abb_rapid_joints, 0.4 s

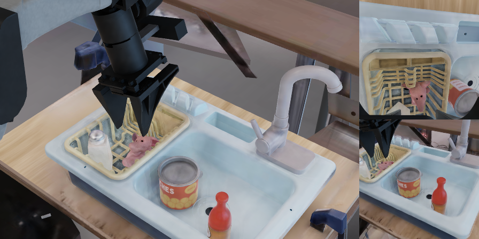R joints 8 120 114 -79 14 5, 380 14 109, 11 -23 -97, 2 -97 24, 56. Camera -94 -471 687, 60 48 -64, 63 -78 0
MoveAbsJ [7.8,120.5,114.3,-79.4,14.3,5.3], vmax, fine, tool0;
g_MoveTo 55.6;

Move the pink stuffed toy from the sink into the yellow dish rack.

MoveAbsJ [10.4,111.5,117.1,-76.8,16.6,8.6], vmax, fine, tool0;
g_MoveTo 74.0;
